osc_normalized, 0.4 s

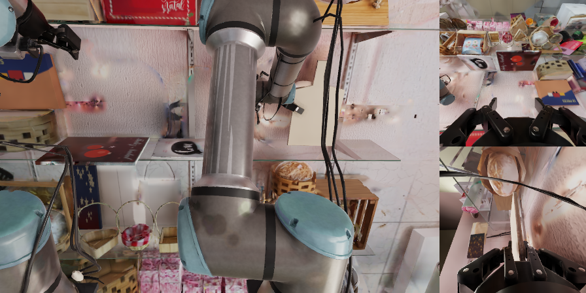R 705 -426 149, 6 -89 -46, 100 5 3, 29. L 373 291 361, 83 1 -55, 0 100 2, 88. Camera -342 -67 418, 93 -5 -38, -4 -100 2

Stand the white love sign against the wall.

[0.107, 0.002, 0.001, -0.016, 0.042, 0.351, 0.09, 0.000, 0.000, 0.000, 0.000, 0.000, 0.000, -1.00]
